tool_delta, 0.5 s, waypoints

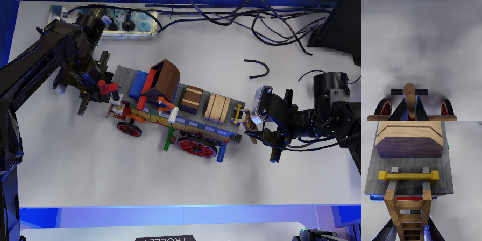R 199 717 286, -69 69 21, 31 1 95, 31. L -138 807 388, 24 97 -8, 30 0 95, 10. Camera 856, 5 92 38, 100 -6 0

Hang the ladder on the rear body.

R501499514501530499469 L499500500500500500490
